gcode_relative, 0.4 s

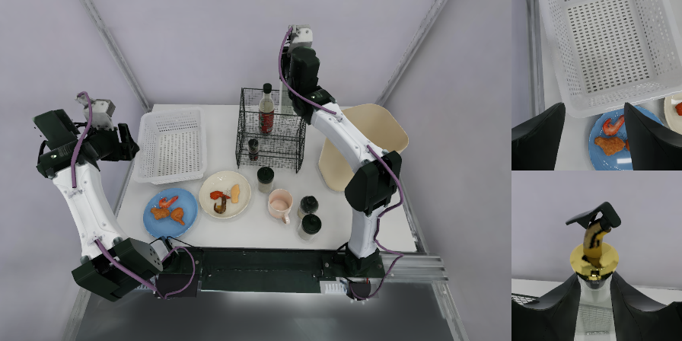R 561 -84 382, 100 5 -1, 5 -100 4, 27. L 285 412 290, 83 -6 -56, -7 -100 0, 56. Camera -123 10 837, 51 2 -86, 2 -100 -1

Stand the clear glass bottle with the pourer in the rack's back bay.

T1 G91 G1 X-2.4 Y-1.0 Z-51.3 A0.4 B-0.7 C0.0 S0.0
T2 G91 G1 X0.3 Y0.2 Z0.3 A0.0 B0.0 C0.0 S55.8
